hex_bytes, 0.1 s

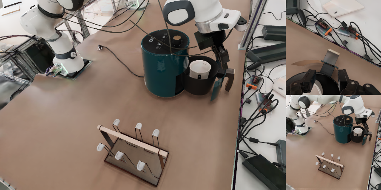R 285 461 546, 41 91 -3, 7 -6 -100, 43. Camera 646, -9 75 65, 99 12 0

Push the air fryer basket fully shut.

8467FF84D7C880D8E63DB
